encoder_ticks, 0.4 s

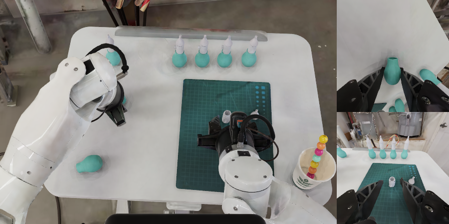R joints -87 -53 45 -123 55 25 -61, 436 -104 58, 85 2 -53, 1 -100 -2, 41. L joints 63 -64 -59 -95 -131 -57 75, 498 158 29, 40 -7 -91, 81 48 32, 38. Camera 0 0 855, 49 4 -87, 3 -100 -2
1063,1449,2557,649,2672,2331,1355,41,2770,1324,1378,967,556,1394,2898,38

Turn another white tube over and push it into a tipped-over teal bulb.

1068,1445,2555,668,2668,2324,1367,42,2773,1324,1376,964,557,1394,2899,58
